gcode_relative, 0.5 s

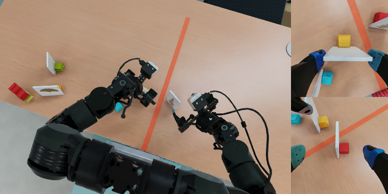R 275 -94 141, 43 70 -57, 84 -55 -5, 87. L 293 63 116, 34 -19 -92, -42 -91 4, 64. Camera 21 -35 1050, 25 8 -96, 31 -95 0

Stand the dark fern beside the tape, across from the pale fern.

T1 G91 G1 X0.0 Y0.0 Z0.0 A0.0 B0.0 C0.0 S87.7
T2 G91 G1 X1.7 Y-1.2 Z-15.7 A0.2 B-0.2 C0.1 S23.1
